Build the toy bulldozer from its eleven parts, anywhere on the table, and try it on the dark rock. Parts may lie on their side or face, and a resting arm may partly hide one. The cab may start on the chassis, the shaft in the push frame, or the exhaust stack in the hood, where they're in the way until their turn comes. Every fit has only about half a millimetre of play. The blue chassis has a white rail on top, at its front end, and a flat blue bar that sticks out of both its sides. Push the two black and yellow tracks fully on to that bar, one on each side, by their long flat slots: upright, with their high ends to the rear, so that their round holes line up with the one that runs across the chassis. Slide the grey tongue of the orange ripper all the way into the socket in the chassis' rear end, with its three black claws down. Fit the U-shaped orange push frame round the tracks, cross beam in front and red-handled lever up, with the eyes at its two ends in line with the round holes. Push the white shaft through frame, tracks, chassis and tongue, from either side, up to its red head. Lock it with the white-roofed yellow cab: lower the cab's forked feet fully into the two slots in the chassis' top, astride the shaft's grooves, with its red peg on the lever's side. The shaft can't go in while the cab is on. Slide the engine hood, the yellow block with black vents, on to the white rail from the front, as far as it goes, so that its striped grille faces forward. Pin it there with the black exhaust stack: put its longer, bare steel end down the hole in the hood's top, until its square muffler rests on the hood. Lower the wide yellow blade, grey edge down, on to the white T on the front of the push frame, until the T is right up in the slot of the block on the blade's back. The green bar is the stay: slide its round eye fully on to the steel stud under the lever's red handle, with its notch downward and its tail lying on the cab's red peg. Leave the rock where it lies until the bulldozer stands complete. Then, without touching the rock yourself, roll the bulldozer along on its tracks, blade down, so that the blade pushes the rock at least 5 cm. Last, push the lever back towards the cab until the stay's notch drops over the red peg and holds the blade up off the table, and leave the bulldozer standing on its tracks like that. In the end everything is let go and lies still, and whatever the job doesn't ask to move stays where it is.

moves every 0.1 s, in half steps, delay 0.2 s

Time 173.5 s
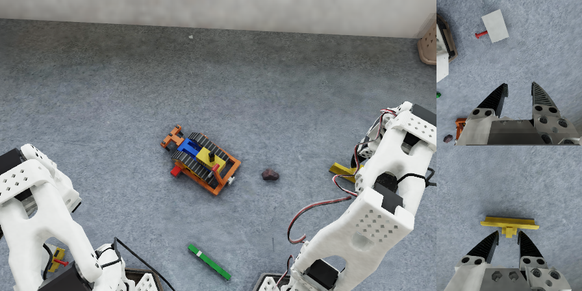C566 R560629300501600500412501547020 L443621282495600506414493551033

L497518440485466486500
L502518447488470485500
L508516457488478485500
L510518462489482486500
L511522465490484484500
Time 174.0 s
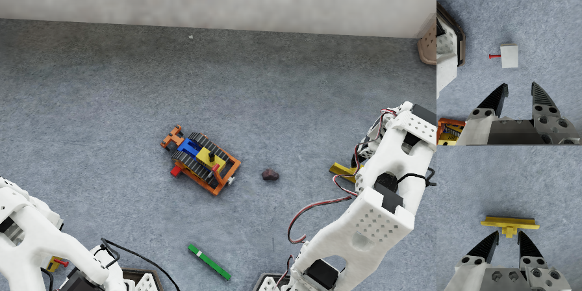C566 R560629300501600501412501547020 L439621273494600504404493527033

L512524468490486484500
L512522472491488487500
L514522471492488485500
L515520474492490485500
L517518479490494484500
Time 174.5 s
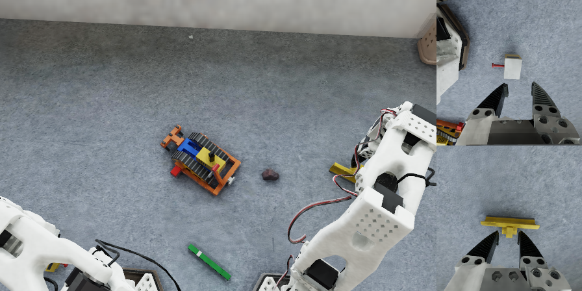C566 R560629300501600501412501547020 L438623269494600503401493516033

L520520483489498481500
L519520485491498482500
L519516485491498482500
L520516483491498482500
L520514483490498484500
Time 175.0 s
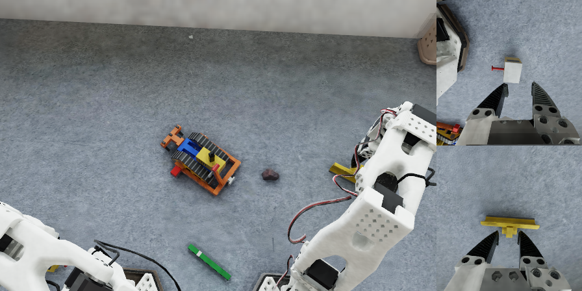C566 R560629300501600501412501547020 L437624268493600504401492514033

L519514485491498482500
L519516485491498482500
L515510488493500487500
L510506494496500494500
L504504497
L504502497
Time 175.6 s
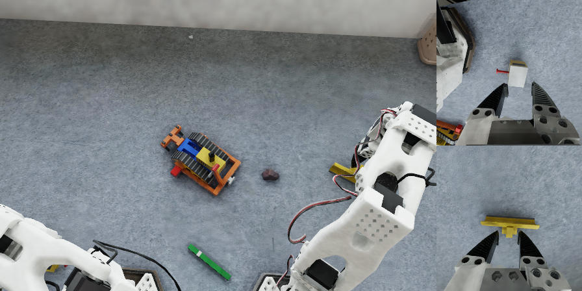C566 R560629300501600501412501547020 L439625267498600501401498512033

hold
hold
R499510497 L501500498498524499500
R498522495499502502500 L501500498498548499500
R499520497 L497510496500532500500
R500514500500502500500 L496518496500508500500
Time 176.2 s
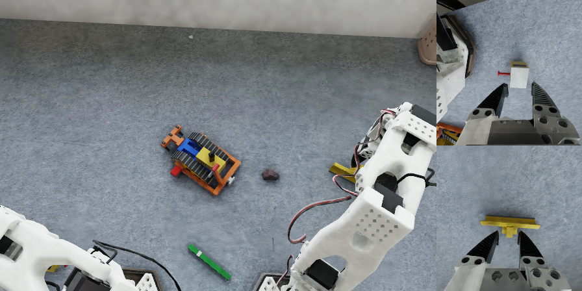C566 R560631300502600501412501547020 L439625266499600500405499530033

R500506500 L499514497
R499506497 L498512499
R498506499 L497514501
L500510500
R495500502501500498494 L497504501
